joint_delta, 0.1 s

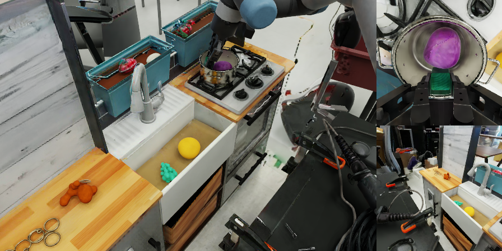R joints -214 -30 70 -134 -75 107, 764 -273 204, 21 18 -96, -64 77 1, 27. Camera 225 398 807, 47 -50 -72, -73 -69 0

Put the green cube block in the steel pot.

R500500500500500500515
